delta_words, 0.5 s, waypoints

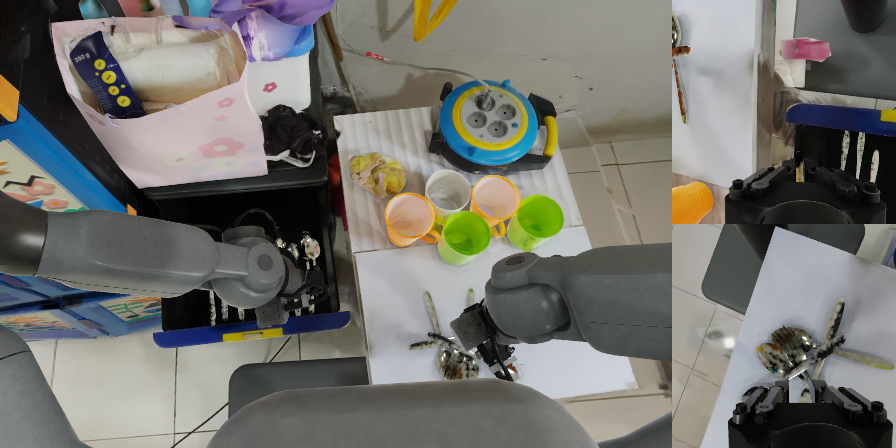R 232 908 127, 3 100 -6, -47 7 88, 24. L -31 946 232, 32 94 11, -93 34 -16, 10. Camera 976, 0 93 36, 100 0 0

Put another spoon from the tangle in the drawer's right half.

R right 6 down 1 near 6 cw 4 open 1 L left 10 down 4 away 7 tipleft 1 close 10
